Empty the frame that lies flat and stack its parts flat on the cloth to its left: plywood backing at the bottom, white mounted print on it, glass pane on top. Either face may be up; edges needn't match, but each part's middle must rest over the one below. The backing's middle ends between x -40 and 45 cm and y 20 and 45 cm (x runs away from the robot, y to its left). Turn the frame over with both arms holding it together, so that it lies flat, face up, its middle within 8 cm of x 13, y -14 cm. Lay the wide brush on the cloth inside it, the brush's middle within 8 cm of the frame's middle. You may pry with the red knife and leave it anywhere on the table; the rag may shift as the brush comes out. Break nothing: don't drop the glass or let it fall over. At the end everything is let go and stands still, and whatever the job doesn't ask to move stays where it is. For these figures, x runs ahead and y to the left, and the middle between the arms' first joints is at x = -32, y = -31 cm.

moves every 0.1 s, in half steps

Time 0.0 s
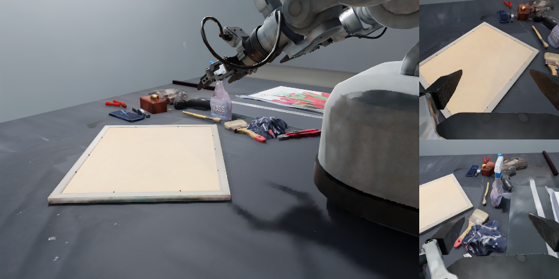C521 R561540531427557538547502588102e693468470 L502545449444559558572499569102e598467342

R448524496498486489490 L450522473495484490490
R396550492497474480490 L400544446492470480490
R361548496499468480483 L367546434490464481483e447572540
R360552493498466478488 L365548431490462481488e429572538
R361552496498468478482 L367550434490464481483
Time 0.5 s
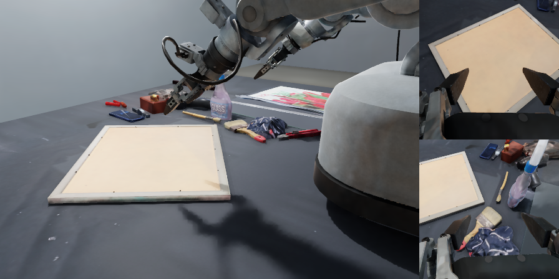C521 R536553528433572519525499597082e674486491 L479557435444573538550493586082e587479349

R362554498497470480488 L368552435489464479488
R367562498498472482483e359492761 L369556433490464479483e387556540
R378580506504472478488e336476715 L370558437492464480488e347524499
R378580508504478482483 L375570429486466480484
R379578500502484488488 L383576436487468478489
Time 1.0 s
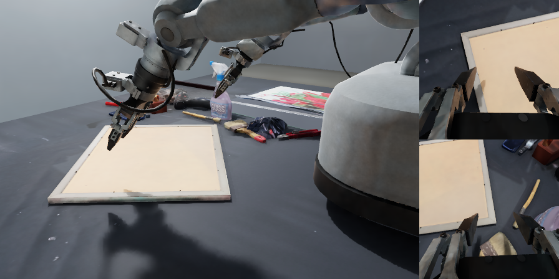C521 R503569527441581503505500600058e638489530 L448572419451586515519494598059e558490358

R387580495500486489485 L390578440489468479485e361504536
R395580502500488489490e351490511 L387572435488470481489
R423568508501494492490e381482510 L415562452491476484490
R448556509503496492495 L441550463494482487494
R481550506502496494500 L473544480496490494500e446482508
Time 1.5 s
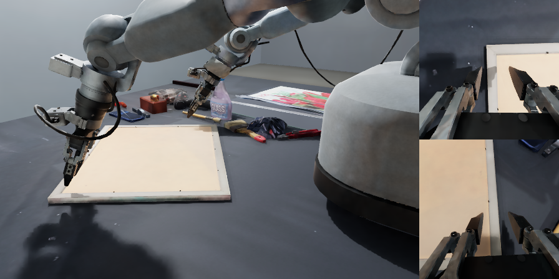C521 R482585525446584498497500600043e609489531 L427587409462592500497498600043e533490368

R495540502 L491538488e461480490
R505526504 L503526491
R501510496e494496504 L505512498
R498500495e495494507
hold
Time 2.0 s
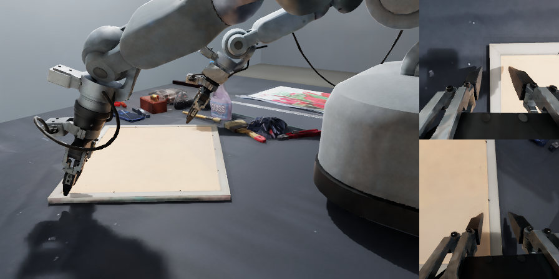C521 R482589525447585498497500600043e606488530 L427591408463593499497500600043e529488367

R500500504
hold
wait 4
R502512494 L500510500
R502520488 L500520500
R503522486 L503522499e479486492
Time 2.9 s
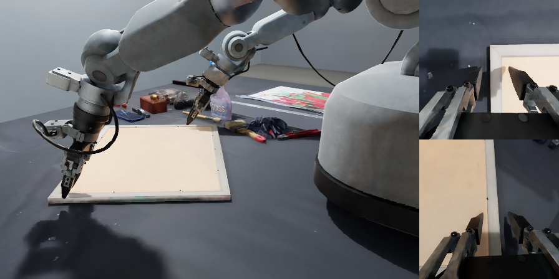C521 R482592525447585499497500600043e605488530 L427593408462593499496499600043e528488367

R500518489 L506518502e477482487
R500514496e489492507 L500512494
R500510494e488490510 L501510496
R503506499 L503508499
R506506502 L505508498e493494495
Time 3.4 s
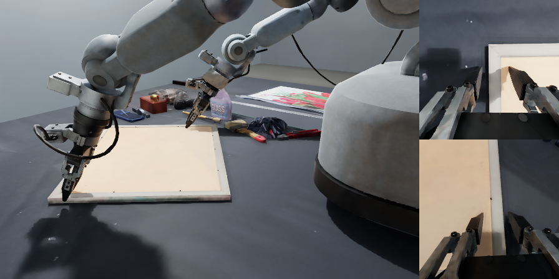C521 R481593524446584498496500600043e603487531 L426594408462592499496499600043e525486366

R506506502 L507508498e494494493
R506506502 L508508496
R506506502 L508508496
R506506502 L508508496
R504506501 L510508497
R504506501 L510508495
R506506500 L510508495
R506506500 L508506496
R506506500 L508506496
R506506500 L508506496
R506506500 L508506496
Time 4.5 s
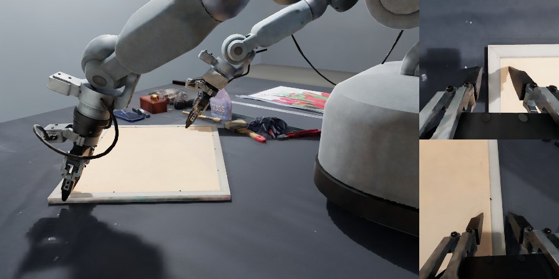C521 R481593524446584498496500600043e603487531 L426594408462592499497499600043e524485365

R507502505501500498481 L509504493501500498482
R506500507501500498481 L510500491501500498482
R507502509501500498476 L509500488499500497477
R505502508500502500486 L505500491498500499486e484482486
R502502505500500500492 L501500496498500499491e483484487
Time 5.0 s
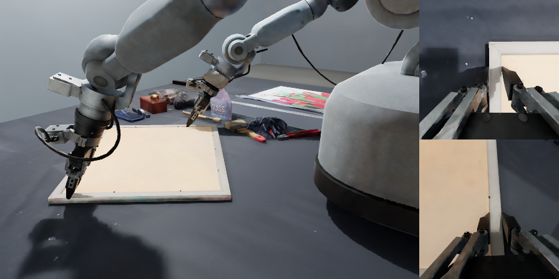C521 R482593525446584498496500600020e603487531 L427594408463593500496498600020e523483364

R501500503500500500495e496492511 L500500494496502499494
R500500504500500500504e495490513 L498500493498502499504
R502502507 L499500491
R502502507 L499502491
R498502506 L500504494
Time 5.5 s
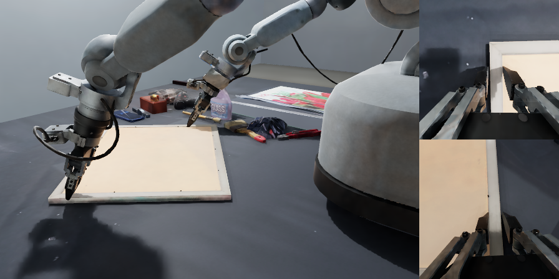C521 R483594525447585498496500600023e603486532 L427595407463593500497499600023e522482363

R499502504 L500504494e484484492
R499502504 L500506494e480482491
R497502503e490490511 L498504493
R497500503e490490511 L500502494
R499498504 L500500494
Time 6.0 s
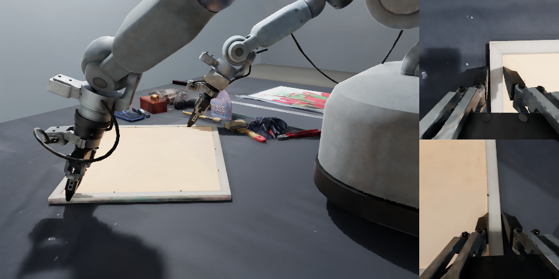C521 R483595525447585498496500600024e602485533 L427595407463593500497499600023e520480362

R499498504 L500500494
R499498504 L500500494
R499498504 L500500496
R499498504 L500500496
R499498504 L500500496
